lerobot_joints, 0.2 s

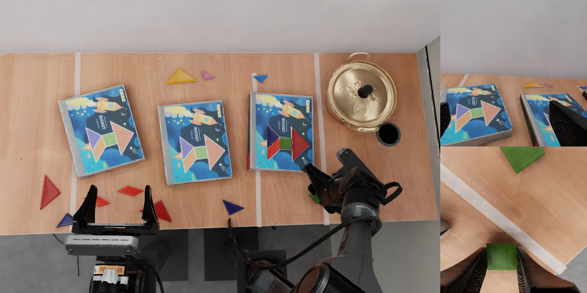R joints -38 91 -42 0 47 13, 190 -291 23, -1 1 -100, -76 -65 1, 28. L joints -2 0 -2 -4 18 -1, 184 150 157, 98 -2 -20, 0 -100 9, 100. Camera 146 5 853, 19 -7 -98, 1 -100 7
{"right_j1.pos": -38.1, "right_j2.pos": 91.0, "right_j3.pos": -41.6, "right_j4.pos": -0.1, "right_j5.pos": 47.4, "right_j6.pos": 12.6, "right_grip.pos": 28, "left_j1.pos": -1.9, "left_j2.pos": -0.3, "left_j3.pos": -1.7, "left_j4.pos": -4.1, "left_j5.pos": 18.0, "left_j6.pos": -1.3, "left_grip.pos": 100}

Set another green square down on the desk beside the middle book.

{"right_j1.pos": -19.0, "right_j2.pos": 82.3, "right_j3.pos": -33.6, "right_j4.pos": 0.5, "right_j5.pos": 48.0, "right_j6.pos": 22.9, "right_grip.pos": 18, "left_j1.pos": -1.9, "left_j2.pos": -0.3, "left_j3.pos": -1.7, "left_j4.pos": -4.1, "left_j5.pos": 18.0, "left_j6.pos": -1.3, "left_grip.pos": 100}
